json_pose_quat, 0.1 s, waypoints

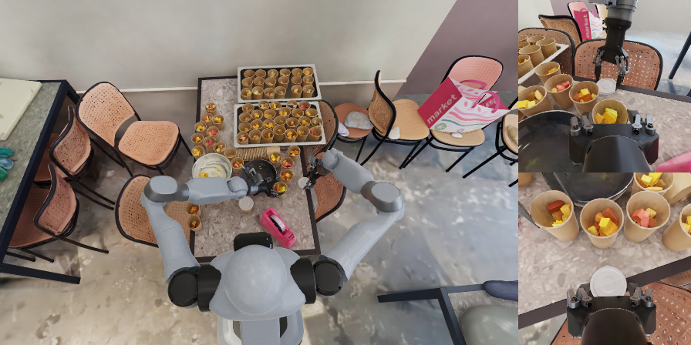R 542 -295 9, 9 29 -95, 95 -31 0, 74. L 493 -154 73, 23 -75 -62, -95 -30 0, 69. Camera -85 -9 1356, 47 -3 -88, -7 -100 -1
{"right": {"position": [0.542, -0.295, 0.009], "rotation": [0.093, -0.799, -0.580, -0.126], "gripper": 0.074}, "left": {"position": [0.493, -0.154, 0.073], "rotation": [0.258, 0.725, -0.534, 0.350], "gripper": 0.069}}

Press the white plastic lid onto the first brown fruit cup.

{"right": {"position": [0.541, -0.296, 0.009], "rotation": [0.093, -0.798, -0.581, -0.127], "gripper": 0.068}, "left": {"position": [0.493, -0.155, 0.074], "gripper": 0.062}}
